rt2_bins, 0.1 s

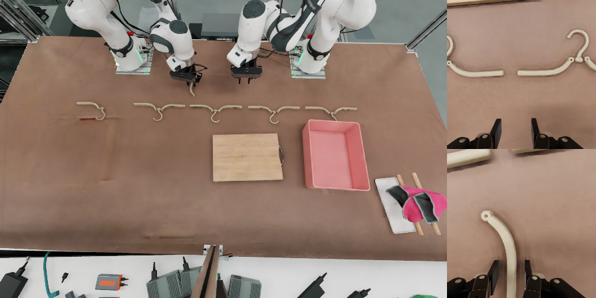R 145 -159 16, 0 0 -100, -19 -98 0, 35. L 228 122 151, 0 0 -100, -3 -100 0, 41. Camera 839 27 932, -32 0 -95, -1 100 0

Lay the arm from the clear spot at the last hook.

0 128 128 128 128 128 128 153 128 128 128 128 128 128 135
